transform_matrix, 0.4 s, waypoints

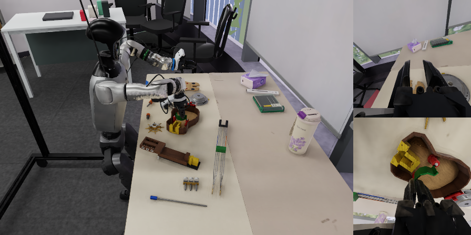R 298 9 65, 14 -7 -99, -17 98 -9, 4. L 371 334 176, 97 20 -14, 15 -95 -29, 27. Camera 257 -963 768, 1 81 -59, 100 -2 0
right matrix: -0.975 -0.169 0.145 0.298 -0.180 0.981 -0.069 0.009 -0.131 -0.093 -0.987 0.065; gripper: 0.004
left matrix: 0.193 0.151 0.969 0.371 -0.257 -0.946 0.199 0.334 0.947 -0.287 -0.144 0.176; gripper: 0.027

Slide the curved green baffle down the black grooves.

right matrix: -0.975 -0.170 0.144 0.297 -0.181 0.981 -0.068 0.010 -0.129 -0.092 -0.987 0.060; gripper: 0.000
left matrix: 0.192 0.153 0.969 0.371 -0.257 -0.945 0.200 0.334 0.947 -0.288 -0.142 0.176; gripper: 0.028
